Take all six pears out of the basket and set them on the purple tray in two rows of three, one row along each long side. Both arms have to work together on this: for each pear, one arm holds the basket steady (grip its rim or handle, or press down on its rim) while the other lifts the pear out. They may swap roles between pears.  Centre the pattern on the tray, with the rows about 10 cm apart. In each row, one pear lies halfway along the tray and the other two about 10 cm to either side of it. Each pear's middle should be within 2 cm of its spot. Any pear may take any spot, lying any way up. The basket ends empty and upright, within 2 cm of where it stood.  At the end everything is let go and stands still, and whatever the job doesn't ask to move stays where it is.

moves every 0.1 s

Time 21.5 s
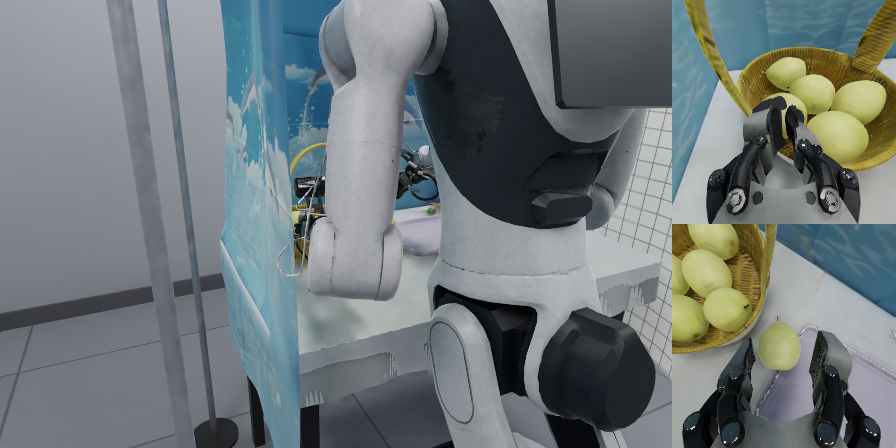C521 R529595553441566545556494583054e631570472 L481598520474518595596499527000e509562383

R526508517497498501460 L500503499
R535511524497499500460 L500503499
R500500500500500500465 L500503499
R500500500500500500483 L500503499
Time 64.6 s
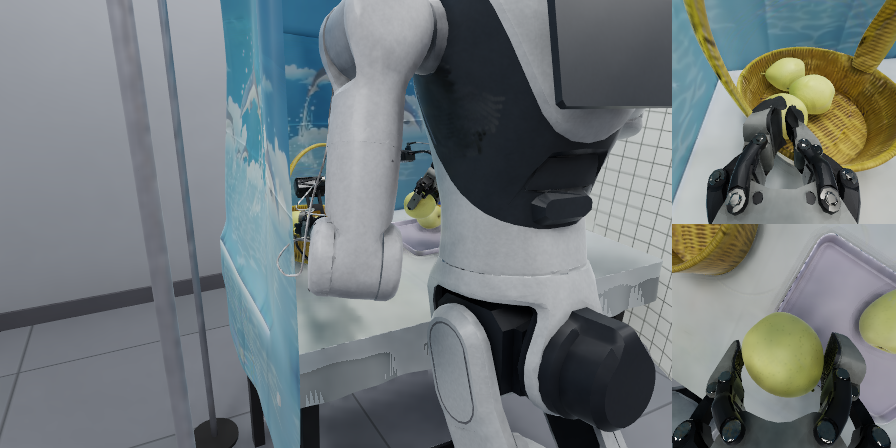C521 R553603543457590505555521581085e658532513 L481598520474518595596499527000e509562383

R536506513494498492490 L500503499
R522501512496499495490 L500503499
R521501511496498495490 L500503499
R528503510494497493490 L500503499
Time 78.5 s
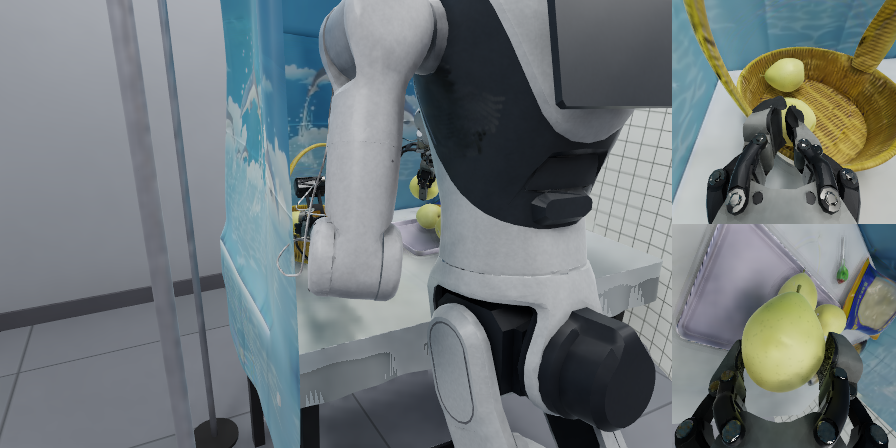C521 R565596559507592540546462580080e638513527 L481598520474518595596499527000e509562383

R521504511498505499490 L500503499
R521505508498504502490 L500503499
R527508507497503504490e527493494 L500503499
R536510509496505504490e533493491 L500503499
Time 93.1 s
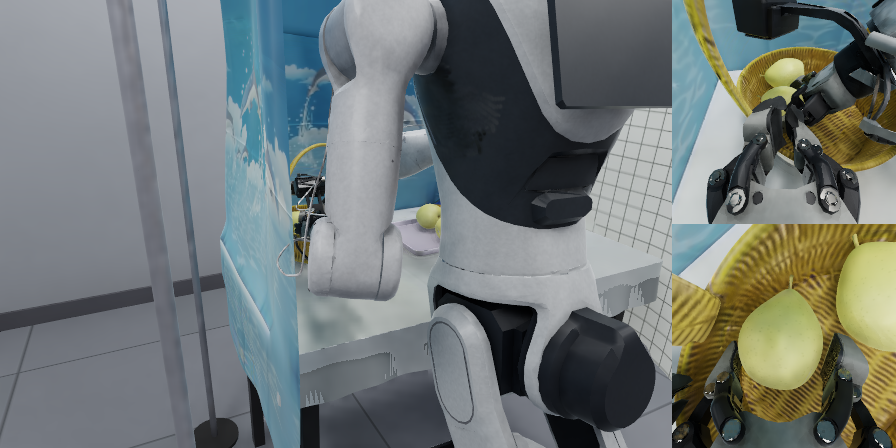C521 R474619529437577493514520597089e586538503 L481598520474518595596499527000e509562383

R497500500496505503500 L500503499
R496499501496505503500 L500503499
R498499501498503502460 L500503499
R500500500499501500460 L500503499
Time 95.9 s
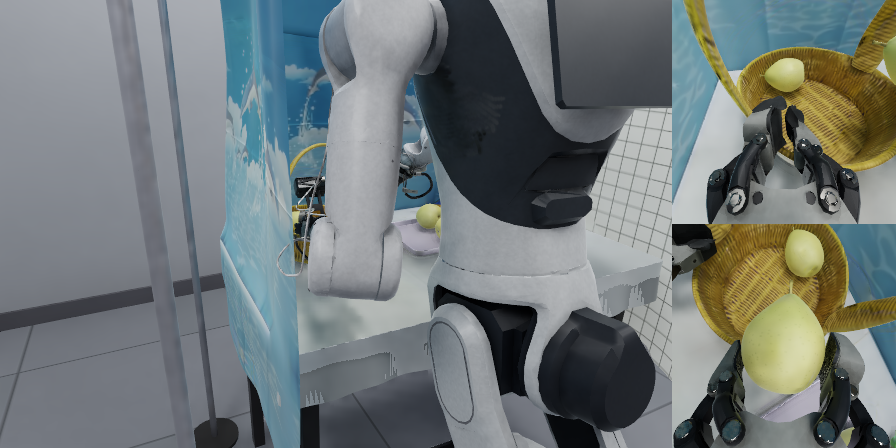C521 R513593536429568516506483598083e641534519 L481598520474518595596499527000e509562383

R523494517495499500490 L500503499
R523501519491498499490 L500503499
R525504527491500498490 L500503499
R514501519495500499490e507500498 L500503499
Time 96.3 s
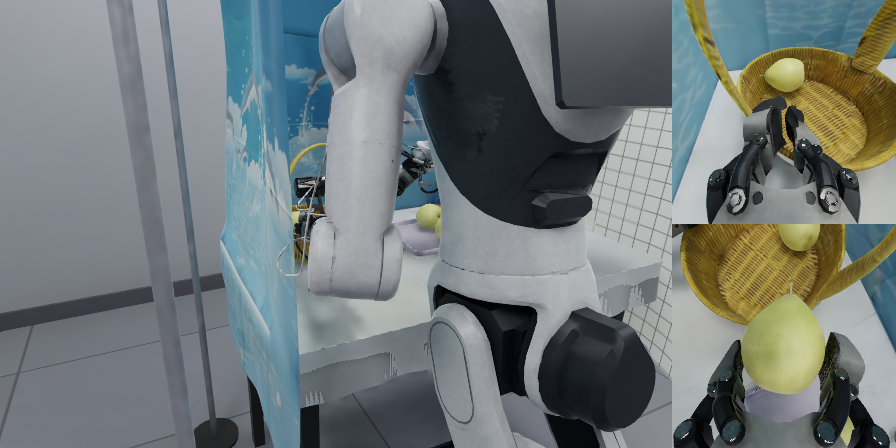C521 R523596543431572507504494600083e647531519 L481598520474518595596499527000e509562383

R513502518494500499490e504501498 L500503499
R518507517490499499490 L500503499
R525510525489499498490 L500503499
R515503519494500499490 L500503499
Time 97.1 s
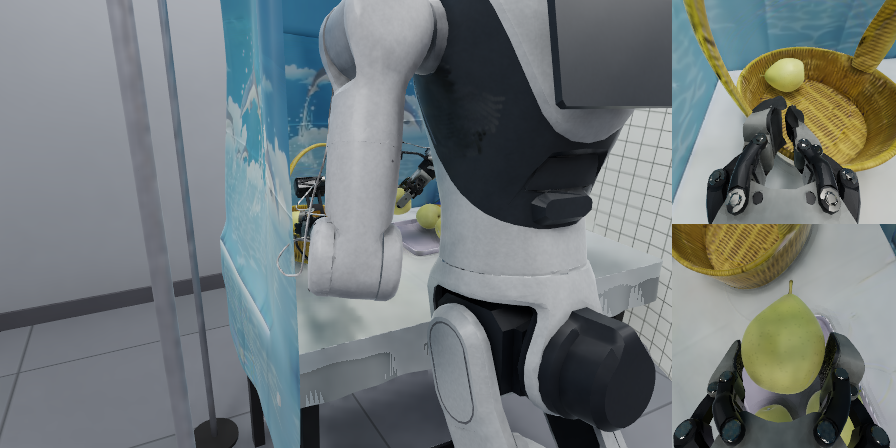C521 R539604556436575485501520598083e645530520 L481598520474518595596499527000e509562383

R509516516495500499490 L500503499
R506515508496500499490 L500503499
R500513502 L500503499
R497512500 L500503499
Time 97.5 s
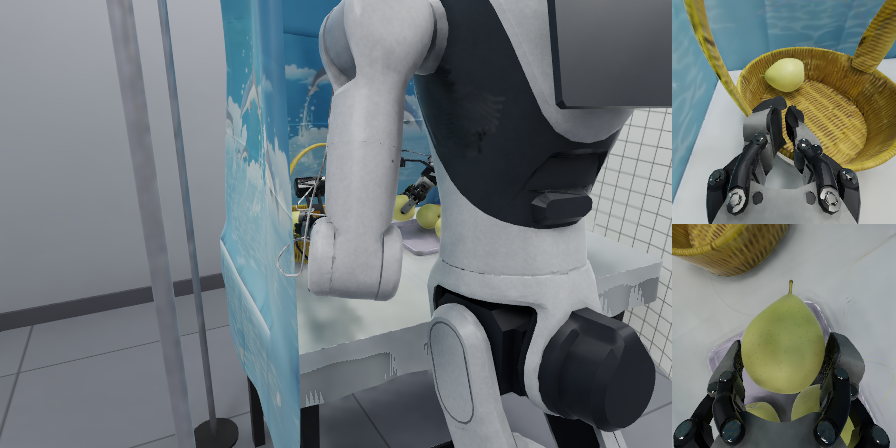C521 R543611560437575483502524597083e640532520 L481598520474518595596499527000e509562383

R496511498 L500503499
R496508498 L500503499
R496506498 L500503499
R496502498 L500503499
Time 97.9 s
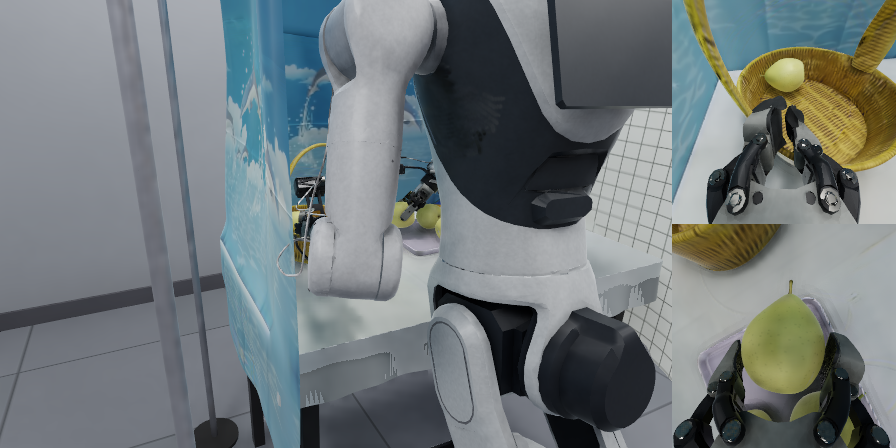C521 R543615560437576482502524597083e638534520 L481598520474518595596499527000e509562383

R496502498 L500503499
R496503499 L500503499
R496504498 L500503499
R496504498 L500503499
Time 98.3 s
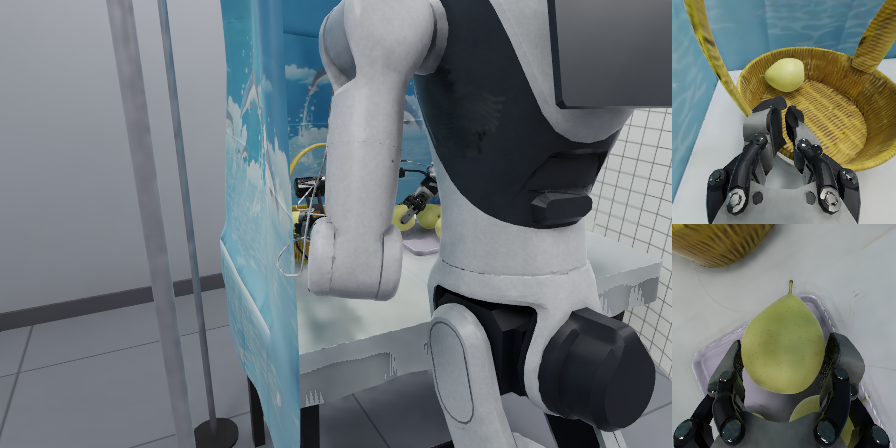C521 R543618560437576482502524597083e637534519 L481598520474518595596499527000e509562383

R496501498 L500503499
R496499498500499501524 L500503499
R496497499500499502524 L500503499
R496497498500499501520 L500503499
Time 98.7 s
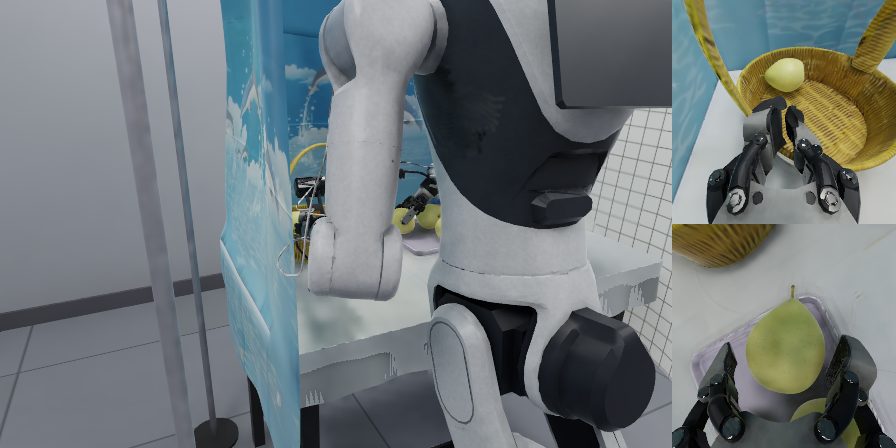C521 R542618560436575482502524597103e636535519 L481598520474518595596499527000e509562383

R497498499500500500505 L500503499
R497498499 L500503499
R498498500 L500503499
R498499500 L500503499
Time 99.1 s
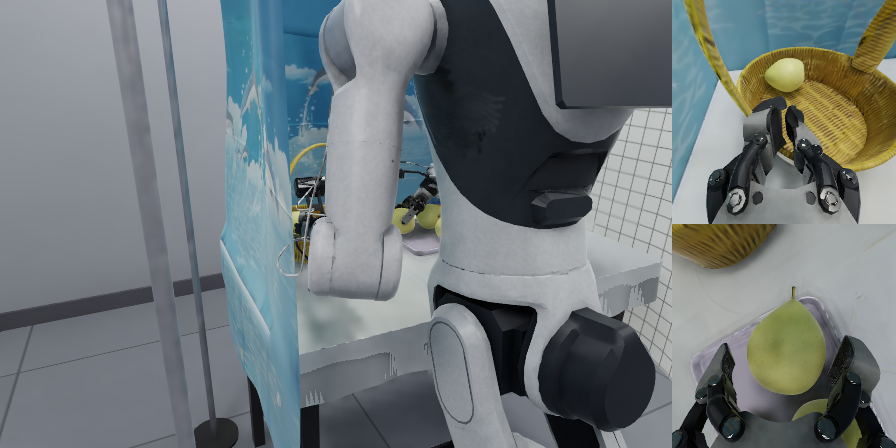C521 R542618560436575482502524597105e636535519 L481598520474518595596499527000e509562383

R498499500 L500503499
L500503499
L500503499
L500503499
L500503499
L500503499
L500503499
L500503499
R506486502 L503492501499500499514
R513473505 L506482502498500499508
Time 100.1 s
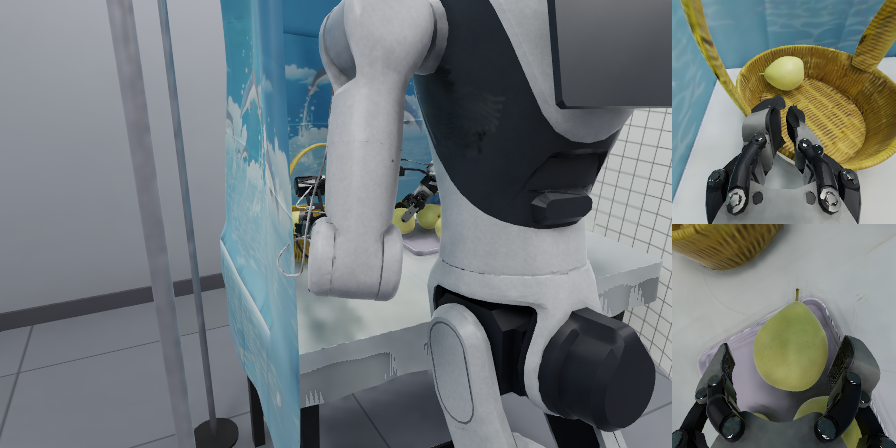C521 R543615560436575481501525597105e638533520 L482597520474520594596499527005e509562383

R513464509499501501489 L508484505498499498508
R509464507498502501489 L507492508497499497500
R506466505497502501492 L507497509496499496500
R500467502494505501465 L508499512495498495509
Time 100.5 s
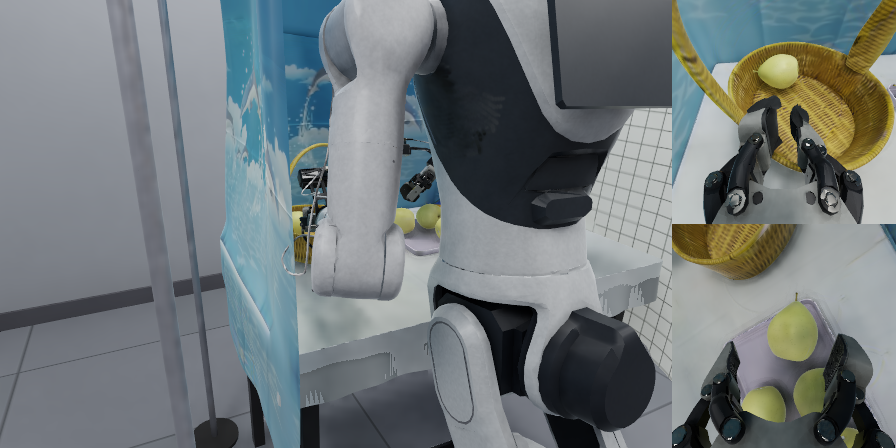C521 R546601562435573480504530595089e645528521 L484597522473529592596496529011e510563385

R494466499492507501466 L511503515493498493509
R491466497492506501478 L512503516493498492506
R490467496489507501468 L512504518492498491510
R487467495487509501472 L515508520490497490509
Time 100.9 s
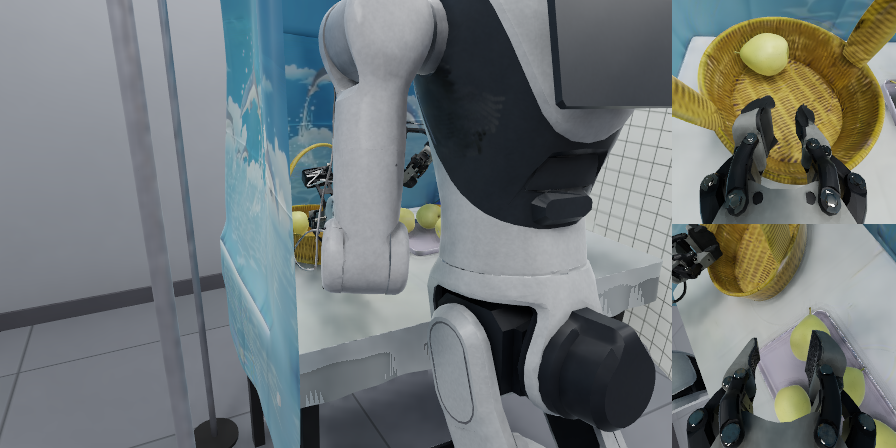C521 R542587560432569476514545588045e646525522 L490602527475545586593488534023e513565392

R491480497492506501483 L510503515494498494506
R490489494492506501483 L511504516493498493510
R488493490487509501486 L513511518488497490509
R484500485485509501488e495513496 L514509524489496488516
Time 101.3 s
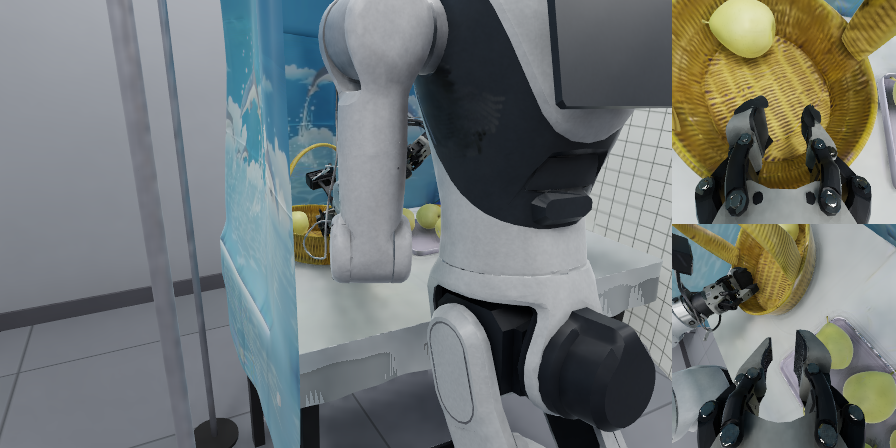C521 R537581558427564474523558578022e646525522 L495608533479561577590481540036e516566404

R483509484485509501495e493517495 L510508524489495488512
R482512483484510502494 L498507523492490489523
R484512485484510501500 L486503525495487490517
R484512485484510501494 L475501521498484491526
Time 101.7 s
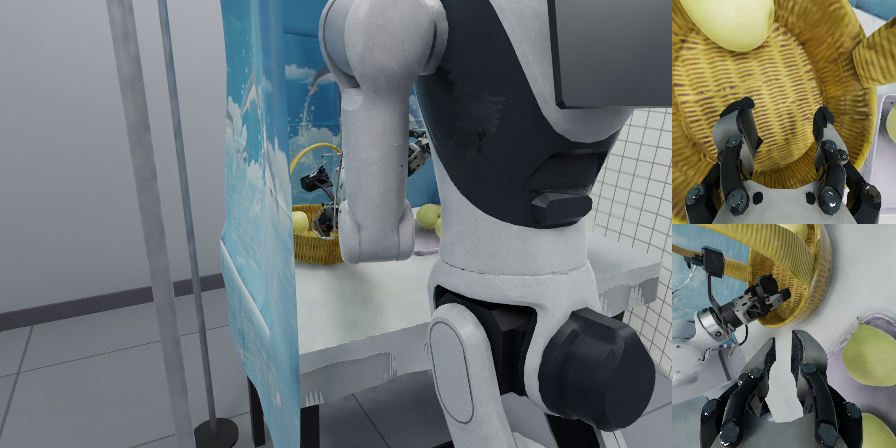C521 R529584553422556471531575559015e643531520 L494613541480573566579472555062e518565419

R483512485484510502495 L467497519501482493519
R484513485484510501495 L465497516502482494526
R484513485484510501500 L465497515502483495518
R483512484485510502500 L472497512501486496518
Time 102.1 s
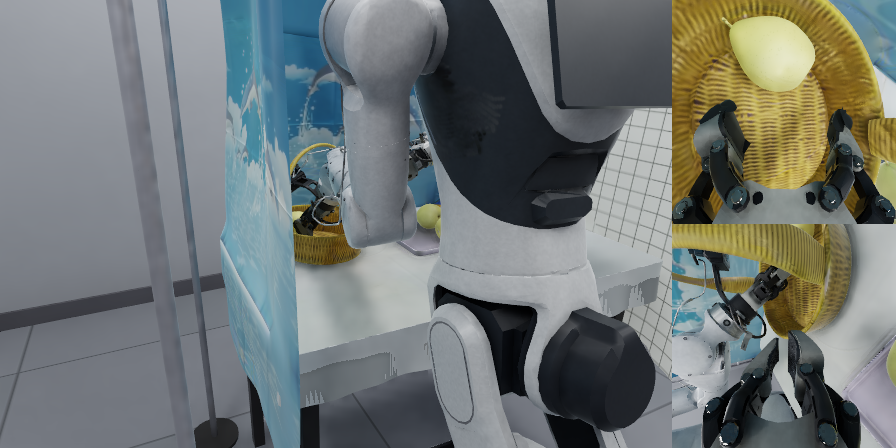C521 R522588548417547471536586535009e641536518 L481614545471574561561466571092e520563430

R483513484484510501500 L479497509501490497510
R484512484485509501500 L489497506501495499505
R485512486486508501500 L495497503
R488515489490506501492e491517489 L499497501e494501499
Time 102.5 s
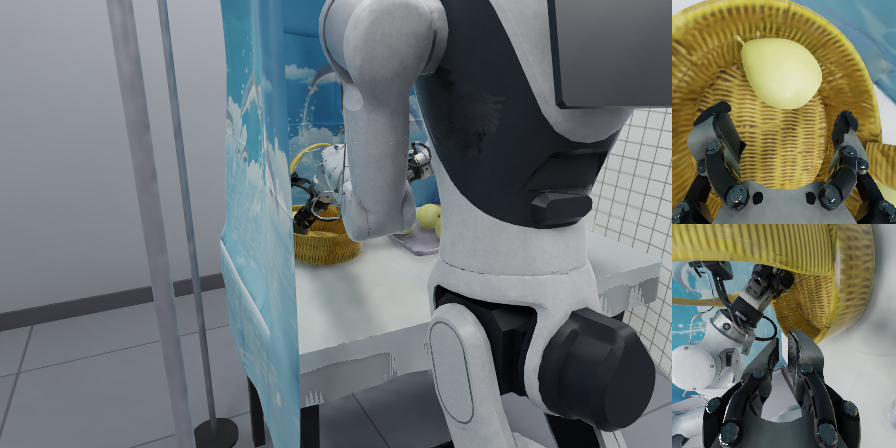C521 R516592543412540473538592513005e638541515 L478614547468574559555464575099e520562434

R490516492495503500492e490515491 L498497501e493501499
R492515495496503500500 L497496501
R495511497497502500500 L498496502
R497510498 L499498501
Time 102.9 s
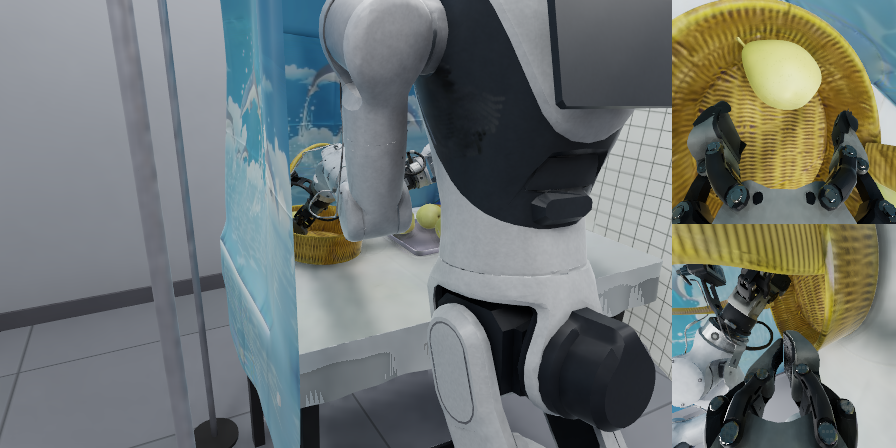C521 R513596542411538474537592507000e635545512 L477613547468574559556464575099e518562433

R497509498
R497509497
R498510497
R498510498
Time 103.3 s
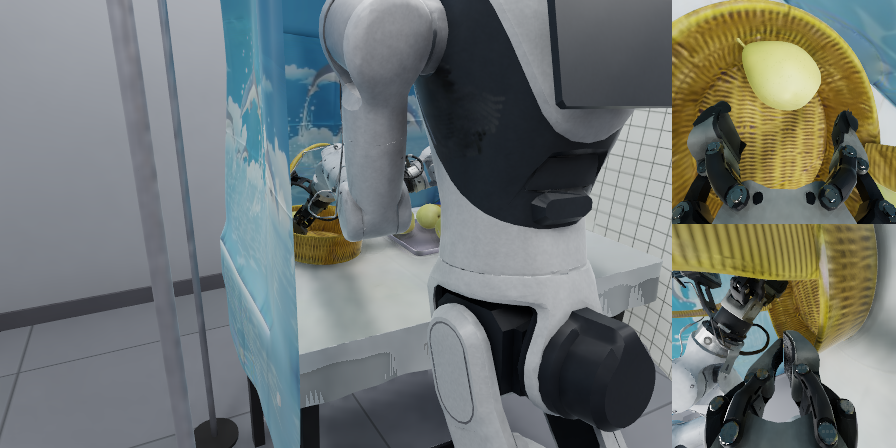C521 R511599541411538474537593507000e633546512 L477613547468574559556464575099e518562433

R498510498
R499507498
R500504498
R501503498
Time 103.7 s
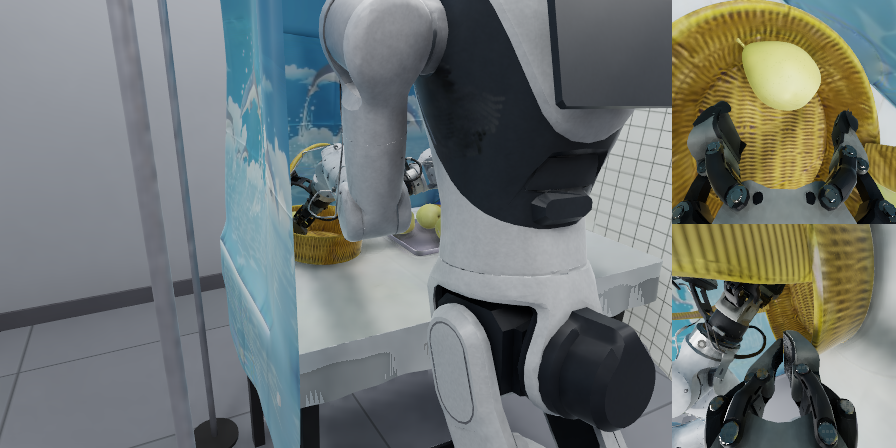C521 R511600541411538474537592507000e631547511 L477613547468574559556464575099e518562433

R501503498
R501502499
hold
hold
R500503500
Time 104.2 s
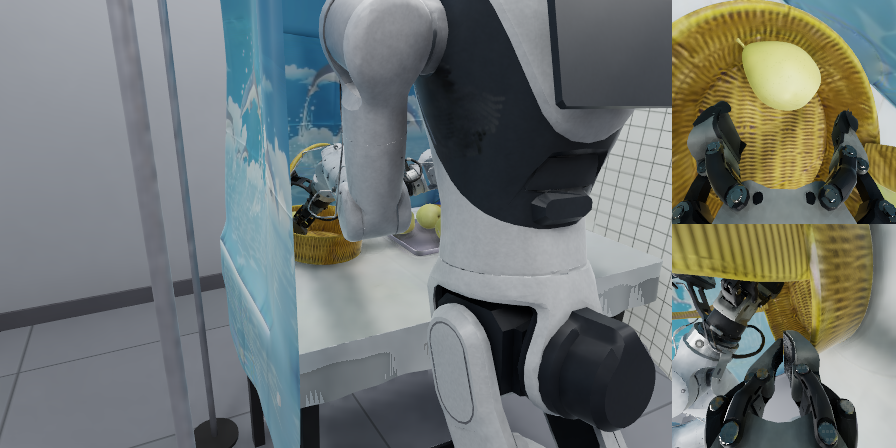C521 R511601541411538474538592507000e631547511 L477613547468574559556464575099e518562433

R500505501501500499500
R500505500
R499503500
R499502501
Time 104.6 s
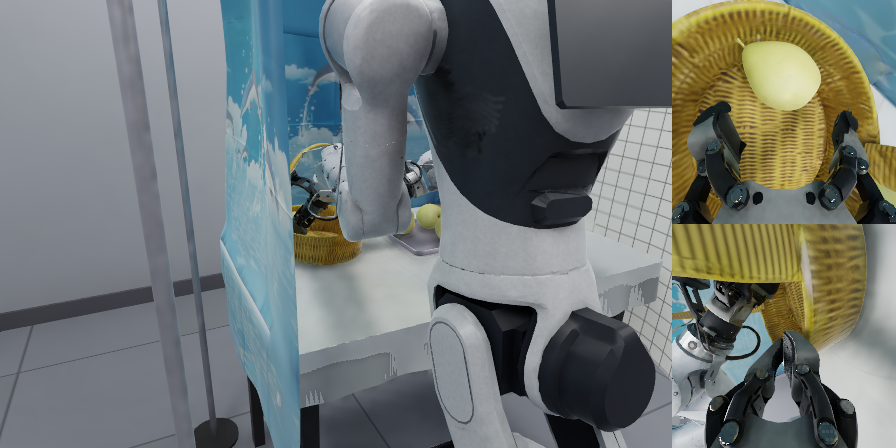C521 R511603541412539474538592508000e631547511 L477613547468574559556464575099e518562433

R499502501
R500502501
R500502500
R500503500
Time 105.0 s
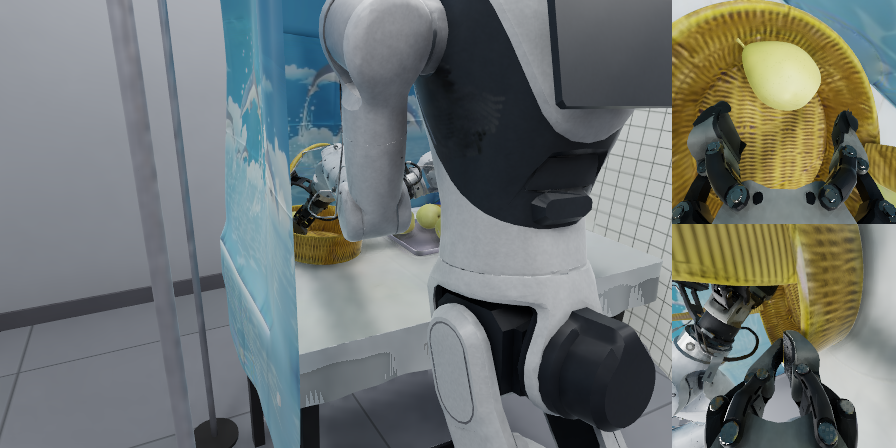C521 R511604541412539474538592508000e630547511 L477613547468574559556464575099e518562433

R499503499
R500503499
R500502499
R500502500
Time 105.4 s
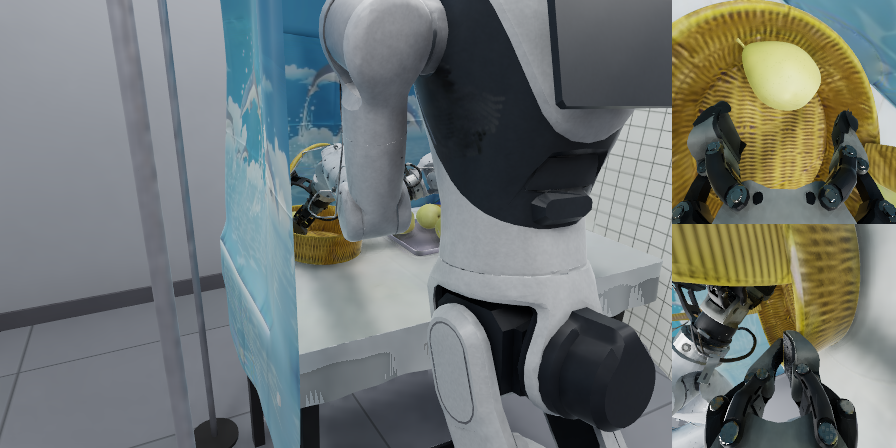C521 R511605541412539474538592508000e630547511 L477613547468574559556464575099e518562433

R499502500
R500503500
R500500500
hold
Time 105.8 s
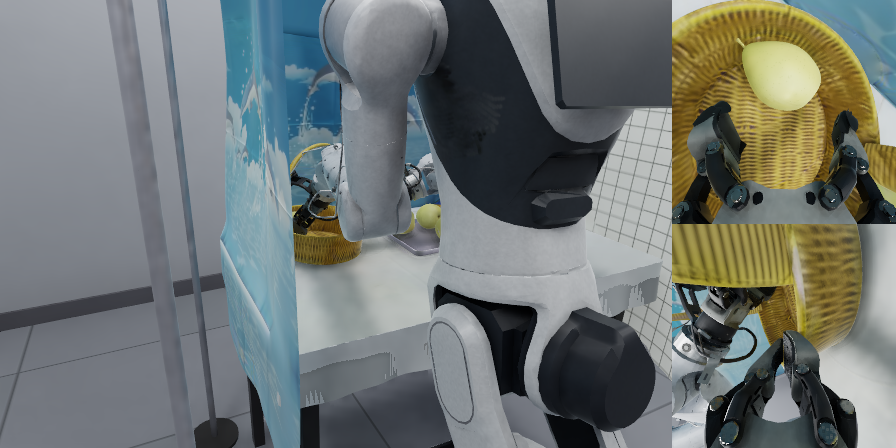C521 R511605541411539474538592508000e629547511 L477613547468574559556464575099e518562434

hold
hold
hold
L493504507500498500500
R500501501 L487507513501496500500
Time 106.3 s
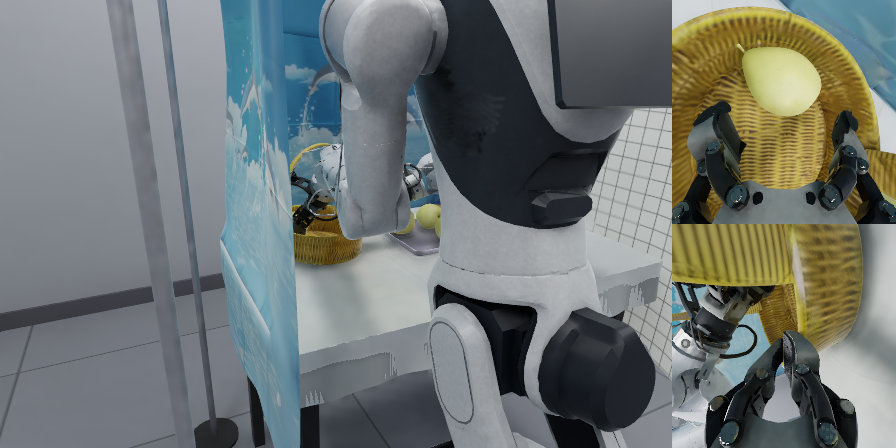C521 R511605541412539474538592508000e629547511 L475614549466573559554464576099e518561435

L491506510500497499500
R500502501 L494507508
R500502501 L493507509500499500500
R500502500 L493506507
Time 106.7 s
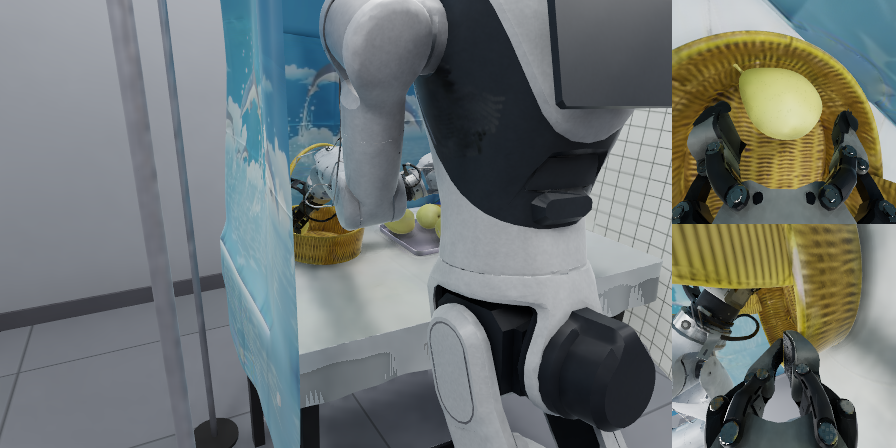C521 R511605541412539474538592508000e629547511 L472616552465573559552464577099e517559440

R500502500 L496506505
R500502500 L496505505
R500502500 L496505504
R501502499 L496505504
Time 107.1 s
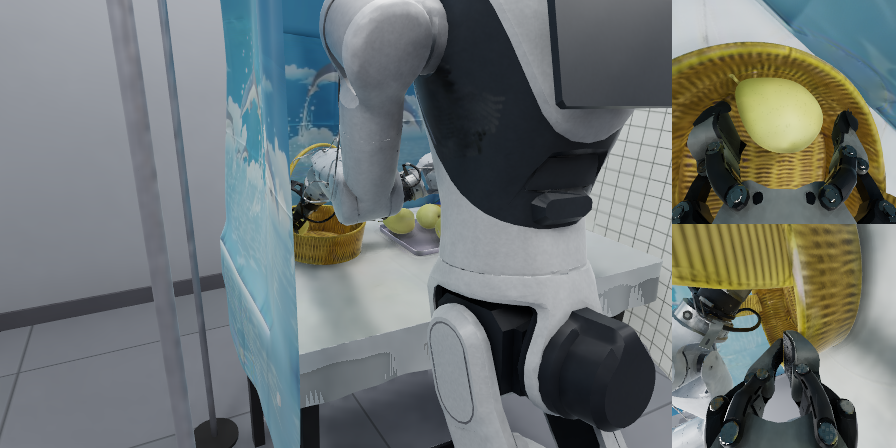C521 R511605541412539474538592508000e629547511 L470617555465573559552463577099e515557443

R501502499 L496506504
R501502499 L495505504e491497506
R501502499 L497504502e491498503
R501502499 L498502500499499500478
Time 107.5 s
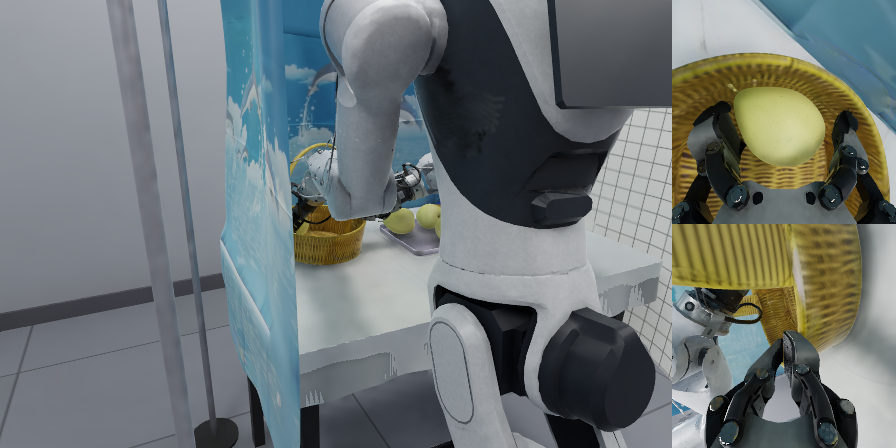C521 R511605541412539474538592508000e629547511 L468618556465573558552463577096e513556444

R501502499 L501502500499499500478
R501502499 L501501501500500500486
R501502499 L502501500500501500488
R501502499 L501501500500501500488
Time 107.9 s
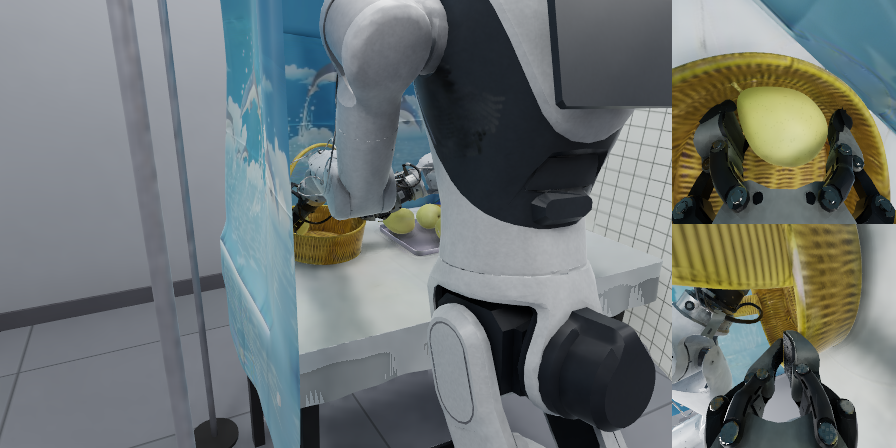C521 R511605541412539474538592508000e629547511 L468619556465573558552464578090e513556445

R501502499 L501501499500500500488
R501502499
R501502499
R501502499
R501502499
R501502499
R501502499
R501502499
R501502499
R501502499
R501502499
R501502499 L502500500500502500505
R501502499 L503500499499503500500
R501502499 L505500498499505501500
